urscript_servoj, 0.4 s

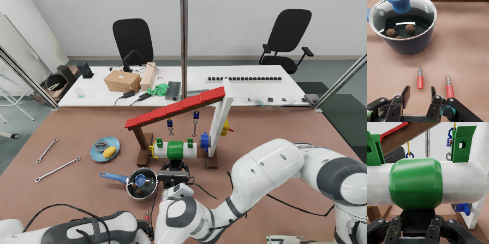R joints 20 47 69 -114 -114 77 130, 368 38 254, 95 -4 -31, -5 -100 0, 41. L joints -52 -5 -30 -164 62 152 -137, 110 196 75, 48 -3 -88, -4 -100 1, 41. Camera 69 1 930, 63 0 -78, 0 -100 0
servoj([0.3472, 0.8245, 1.1958, -1.9940, -1.9833, 1.3398, 2.2604]) # right
rq_move(133) # right
servoj([-0.9029, -0.0909, -0.5156, -2.8706, 1.0735, 2.6481, -2.3963]) # left
rq_move(134) # left

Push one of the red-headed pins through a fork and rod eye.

servoj([0.3719, 0.8595, 1.0935, -1.9757, -2.0484, 1.3861, 2.2932]) # right
rq_move(251) # right
servoj([-0.8614, 0.0740, -0.4944, -2.8077, 1.3008, 2.6161, -2.5742]) # left
rq_move(149) # left
